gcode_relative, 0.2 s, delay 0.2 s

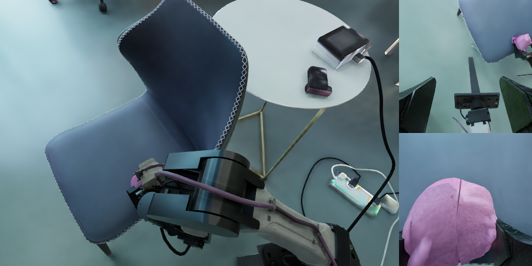R 251 54 466, 80 40 -45, 43 -90 -5, 64. L 280 332 899, 45 -1 -89, 0 -100 1, 87. Camera 31 -6 1162, 47 -16 -87, -19 -98 8

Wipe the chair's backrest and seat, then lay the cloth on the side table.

T1 G91 G1 X0.0 Y0.0 Z0.0 A0.0 B0.0 C0.0 S57.9
